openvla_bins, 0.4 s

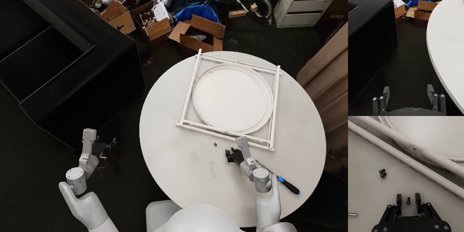R 282 177 1110, -26 -32 91, 93 -33 15, 25. L -312 110 1015, 14 -50 86, 99 12 -9, 71. Camera 1113, 0 -39 -92

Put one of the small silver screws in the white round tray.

128 130 134 128 128 128 85 128 128 128 128 128 128 255
